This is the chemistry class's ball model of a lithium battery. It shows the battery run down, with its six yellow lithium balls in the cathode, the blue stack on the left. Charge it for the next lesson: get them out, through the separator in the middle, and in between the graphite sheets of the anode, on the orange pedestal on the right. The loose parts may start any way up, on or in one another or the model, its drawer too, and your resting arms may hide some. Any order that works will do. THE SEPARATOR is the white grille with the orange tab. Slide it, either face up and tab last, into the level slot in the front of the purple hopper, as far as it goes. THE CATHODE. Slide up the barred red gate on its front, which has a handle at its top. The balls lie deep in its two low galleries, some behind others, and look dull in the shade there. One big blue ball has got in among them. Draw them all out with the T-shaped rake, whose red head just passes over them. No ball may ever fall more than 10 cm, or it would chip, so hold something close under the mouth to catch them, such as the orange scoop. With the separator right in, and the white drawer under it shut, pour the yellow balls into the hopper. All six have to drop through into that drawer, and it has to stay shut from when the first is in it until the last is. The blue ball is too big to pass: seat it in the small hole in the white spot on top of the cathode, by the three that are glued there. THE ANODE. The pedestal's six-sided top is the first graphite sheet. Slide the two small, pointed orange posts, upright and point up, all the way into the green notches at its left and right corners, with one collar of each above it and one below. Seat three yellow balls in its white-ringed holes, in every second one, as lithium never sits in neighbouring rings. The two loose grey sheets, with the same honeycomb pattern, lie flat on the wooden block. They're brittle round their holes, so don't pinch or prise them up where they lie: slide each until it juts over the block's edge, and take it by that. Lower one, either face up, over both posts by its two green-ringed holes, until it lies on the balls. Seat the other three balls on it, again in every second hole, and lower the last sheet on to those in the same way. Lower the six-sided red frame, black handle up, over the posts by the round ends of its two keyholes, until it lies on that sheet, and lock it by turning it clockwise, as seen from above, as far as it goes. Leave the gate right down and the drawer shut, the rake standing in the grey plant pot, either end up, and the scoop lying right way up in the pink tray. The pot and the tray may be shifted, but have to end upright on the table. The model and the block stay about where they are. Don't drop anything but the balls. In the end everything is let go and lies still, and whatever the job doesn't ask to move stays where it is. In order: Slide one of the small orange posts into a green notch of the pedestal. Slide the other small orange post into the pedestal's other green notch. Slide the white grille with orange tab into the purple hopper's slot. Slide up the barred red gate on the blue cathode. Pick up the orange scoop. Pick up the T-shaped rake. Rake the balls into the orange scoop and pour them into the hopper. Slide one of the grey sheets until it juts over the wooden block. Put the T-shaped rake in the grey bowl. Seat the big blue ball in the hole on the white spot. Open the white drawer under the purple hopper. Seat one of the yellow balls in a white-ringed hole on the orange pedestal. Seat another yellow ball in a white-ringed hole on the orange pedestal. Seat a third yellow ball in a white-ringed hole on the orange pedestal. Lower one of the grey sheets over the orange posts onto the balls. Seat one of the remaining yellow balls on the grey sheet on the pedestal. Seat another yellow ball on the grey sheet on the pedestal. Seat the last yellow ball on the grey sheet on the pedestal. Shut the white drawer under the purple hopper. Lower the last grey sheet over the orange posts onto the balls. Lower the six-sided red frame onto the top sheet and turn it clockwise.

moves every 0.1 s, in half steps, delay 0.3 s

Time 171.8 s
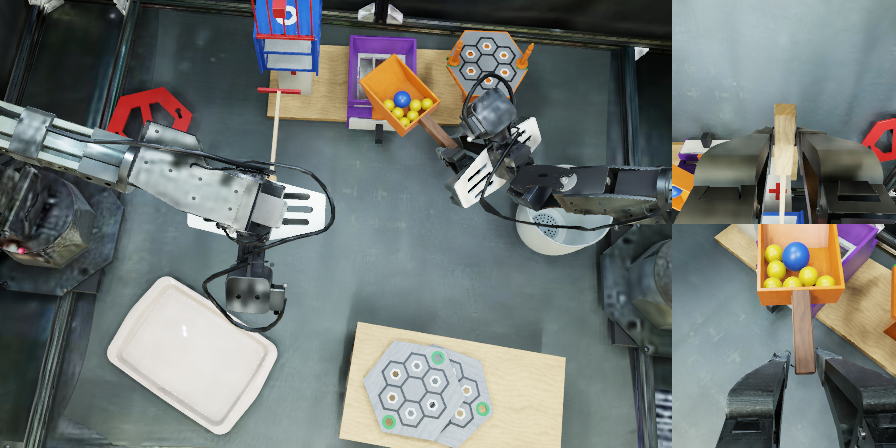C573 R541702347448564557575502566015 L480683315501596529600500496013

R517508509500506496490
R512508503
R508506501
R506508501
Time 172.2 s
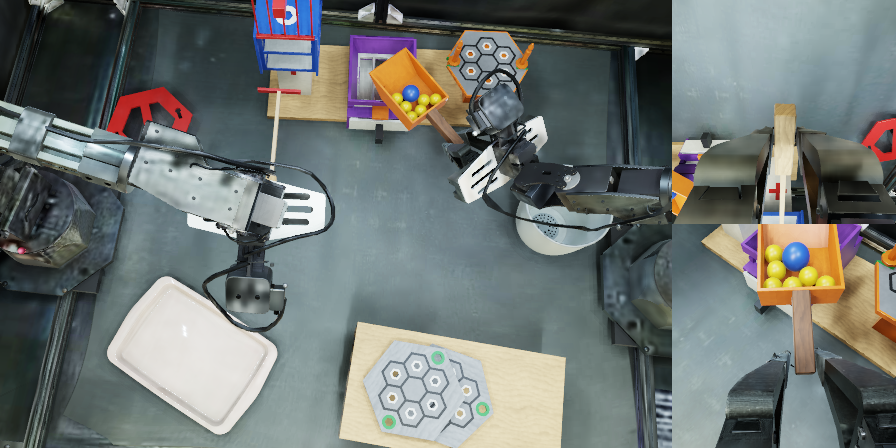C573 R543702348451564559578502563015 L480683315501596529600500496013

R506506501
R506506501
R504506500
hold
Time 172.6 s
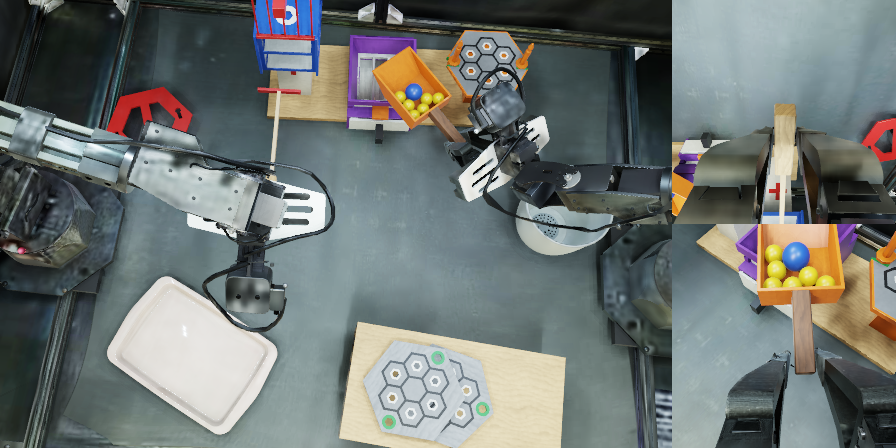C573 R544702348451564559579503562015 L480683315501596529600500496013

R502504500
hold
hold
hold
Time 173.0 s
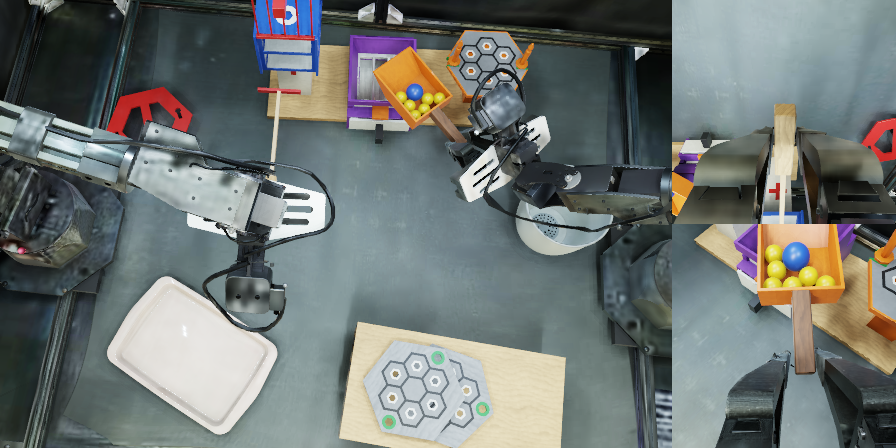C573 R544702349452564560578501562015 L480683315501596529600500496013

hold
hold
hold
hold
R502494498494500495490
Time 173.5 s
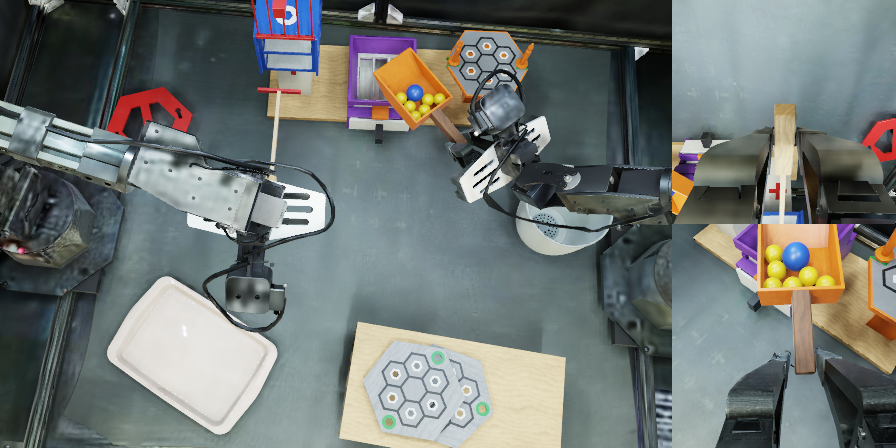C573 R545703348452565560578501562015 L480683315501596529600500496013

R504488500485502487490
R496476500479504488490
R492466501477506492490
R490462501475506492490
R488460501475506492490
R486458501475506492490
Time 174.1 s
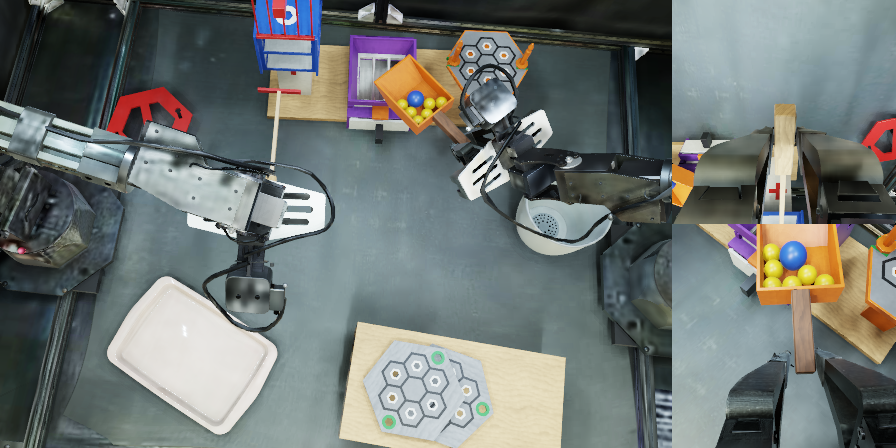C573 R547703348460574554577496563015 L480683315501596529600500496013

R484460503475504492490
R482464505475504492490
R481464508477504492490
R481466508477502490490
